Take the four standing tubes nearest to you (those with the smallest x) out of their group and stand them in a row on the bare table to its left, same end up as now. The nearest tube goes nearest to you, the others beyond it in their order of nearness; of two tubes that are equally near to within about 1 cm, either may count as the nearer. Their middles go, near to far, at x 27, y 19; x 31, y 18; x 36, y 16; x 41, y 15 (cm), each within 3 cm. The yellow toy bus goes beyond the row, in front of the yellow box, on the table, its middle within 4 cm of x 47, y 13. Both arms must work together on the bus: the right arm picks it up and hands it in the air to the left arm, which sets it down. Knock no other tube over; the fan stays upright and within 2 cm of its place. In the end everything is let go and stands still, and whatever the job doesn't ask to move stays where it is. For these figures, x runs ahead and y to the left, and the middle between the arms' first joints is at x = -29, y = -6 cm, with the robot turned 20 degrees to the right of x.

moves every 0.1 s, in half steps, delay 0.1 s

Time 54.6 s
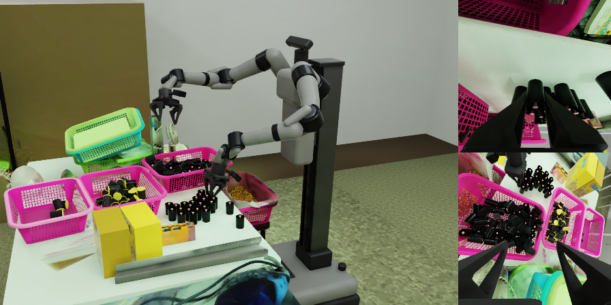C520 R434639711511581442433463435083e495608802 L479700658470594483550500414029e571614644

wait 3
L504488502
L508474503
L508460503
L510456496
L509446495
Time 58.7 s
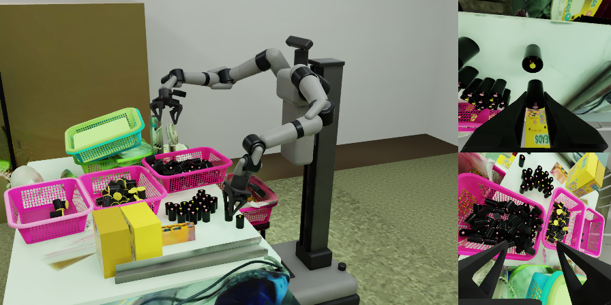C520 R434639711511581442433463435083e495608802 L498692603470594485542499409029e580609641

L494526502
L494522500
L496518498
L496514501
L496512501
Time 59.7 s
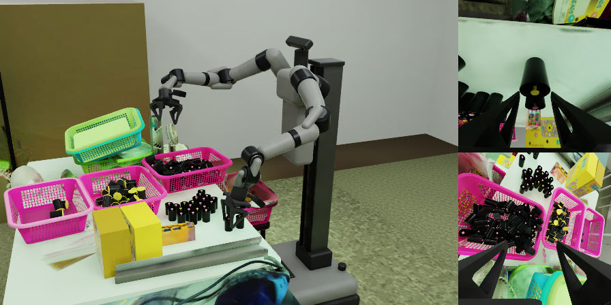C520 R434639711511581442433463435083e495608802 L498700604470594486542500409056e577615642

L497496500
L497496500
hold
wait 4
L500478500
L502456499
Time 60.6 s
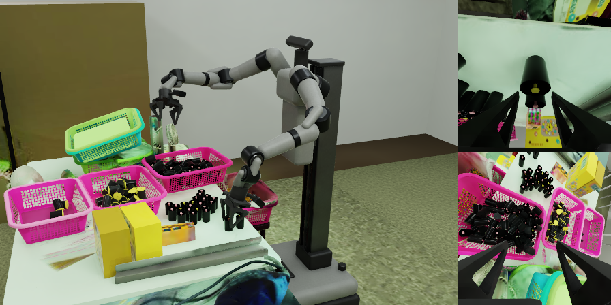C520 R434639711511581442433463435083e495608802 L497699604469594487542501409057e578613641

L504430499
L510416494
L512416526496510498500
L514422556496518498500
L509440590496528498495
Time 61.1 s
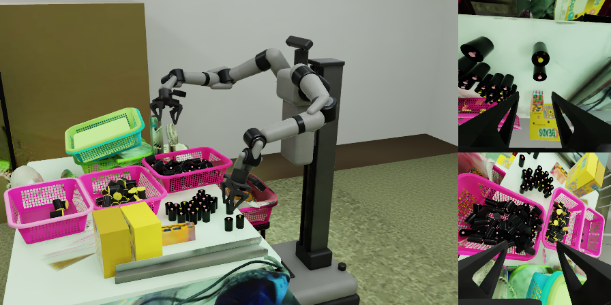C520 R434639711511581442433463435083e495608802 L498681611467594489536502407057e583603640

L507452594496532498495
L505472601497534500500
L503480601498534501500
L504518565500522500500
L501550526497510500500
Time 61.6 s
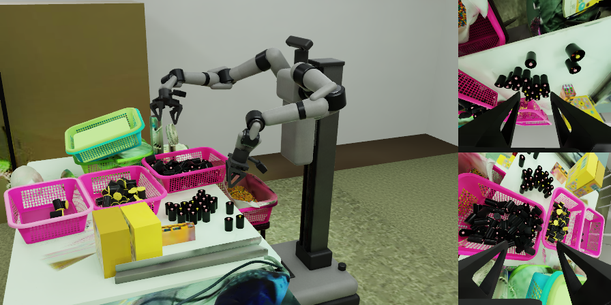C520 R434639711511581442433463435083e495608802 L498674635465594497510500400052e589596641

L504564505
L505562509
L501542502
L499530496
L500524500
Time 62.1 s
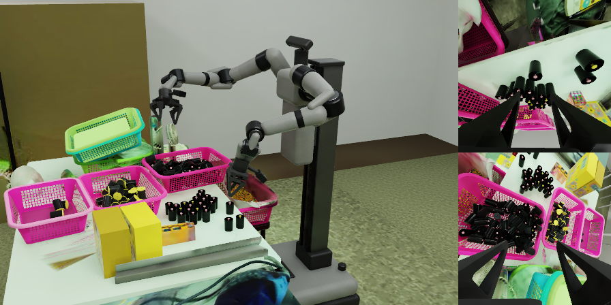C520 R434639711511581442433463435083e495608802 L498685634465594496509499400052e588600640

L500522503
L500514503
L500508500
L500504500
L500504500
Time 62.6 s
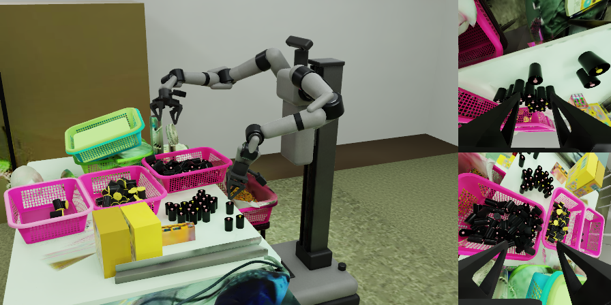C520 R434639711511581442433463435083e495608802 L498688635465594496509499400052e587602640

L500504500
L500504500
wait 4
L503516500
L503532500
L504540502503498497500
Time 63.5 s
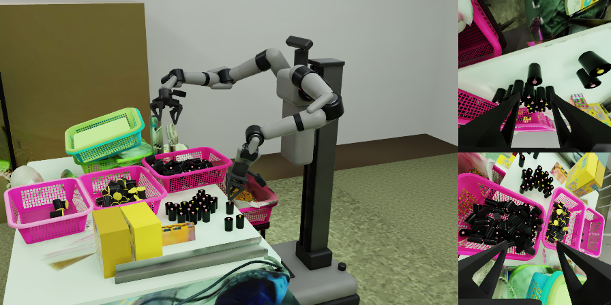C520 R434639711511581442433463435083e495608802 L498690634465594495509498400052e587603640

L504538505
L500528503
L498522501
L498520501
L500516500
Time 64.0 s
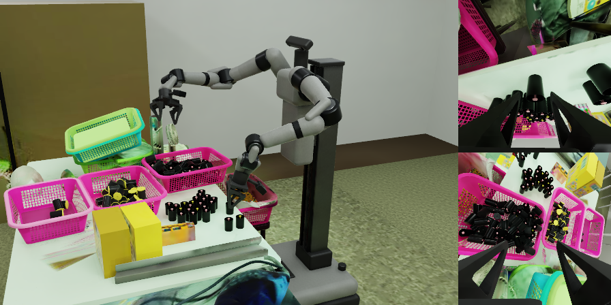C520 R434639711511581442433463435083e495608802 L499698635466594496509500400052e585608640

L500514500
L500512500
L500506500
hold
L500500500500500500495
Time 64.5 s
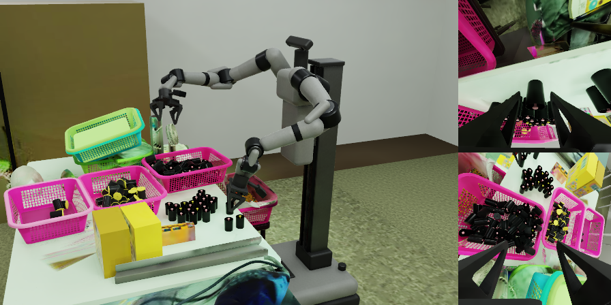C520 R434639711511581442433463435083e495608802 L499700635466594497509500400052e585610641

L500500500498500501495
L500500500498500501492
L502500499499500498492
L501500502499502498492
L500498500500500500492
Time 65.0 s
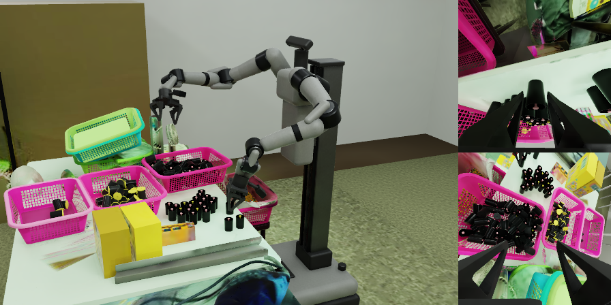C520 R434639711511581442433463435083e495608802 L499700635466594496509500400038e585610641

L500498500500500500492
L500498500500500500492
L498498501500500500492
L500500500500500500492
L500500500500500500495
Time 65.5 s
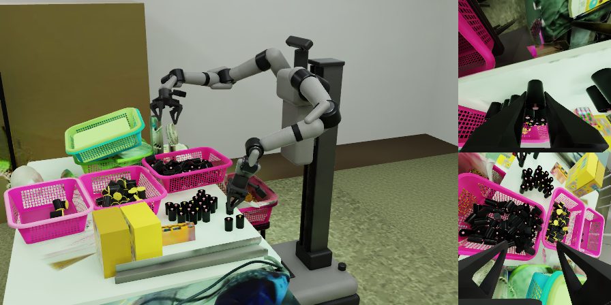C520 R434639711511581442433463435083e495608802 L499700634466594496509499400029e585610641

L500500500500500500495
L500500500500500500506
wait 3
L500474500
L500450500
L498416494
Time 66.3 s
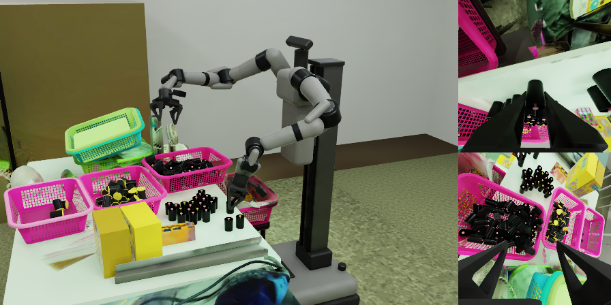C520 R434639711511581442433463435083e495608802 L499697636466594498509501400029e586607640

L498398489496496501500
L487402461497488503500
L476414433497480503500
L469450400496474501500
L462478392498474501500
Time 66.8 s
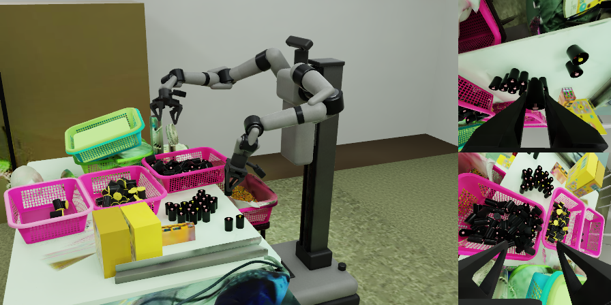C520 R434639711511581442433463435083e495608802 L496676624466594492521499402029e584600641

L458498393501476502500
L461504396503476500500
L461512418501478502500
L459520440503482503500
L472536477504492502500
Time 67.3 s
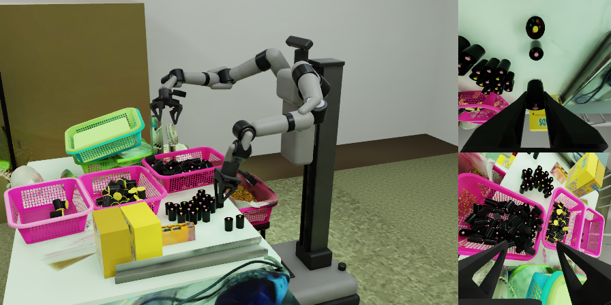C520 R434639711511581442433463435083e495608802 L488677598469594484541498409029e572608642

L484544500
L492536507
L498536501
L502528499
L498522501
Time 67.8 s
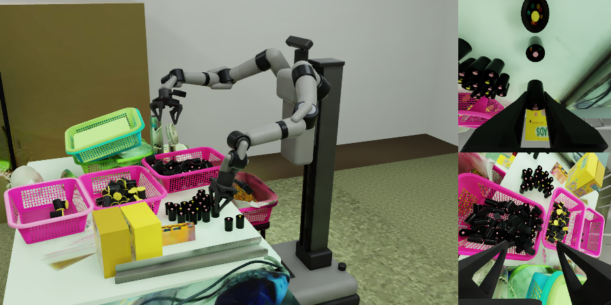C520 R434639711511581442433463435083e495608802 L486685598469594485542499409029e566612644

L498514501
L500508500
L500506500
L500504500
L500504500
L500504500
L502504499
